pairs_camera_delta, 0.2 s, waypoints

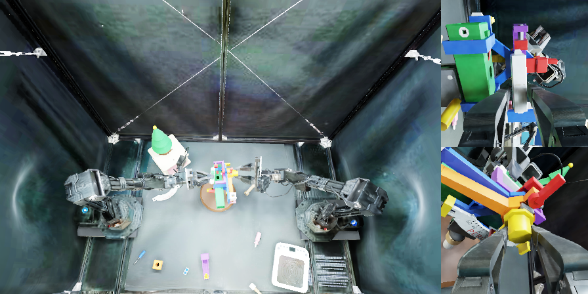R 69 113 1089, -99 -2 17, -3 -96 -29, 25. L -39 133 1079, 98 -13 13, 5 -49 -87, 15. Camera 1256, 2 -44 -90

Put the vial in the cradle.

R: position x=+0 y=+1 z=+0 rotation rx=-0.1 ry=+0.1 rz=-0.1 grip=-25 | L: position x=+2 y=+1 z=-1 rotation rx=-0.2 ry=+0.8 rz=+1.0 grip=-15
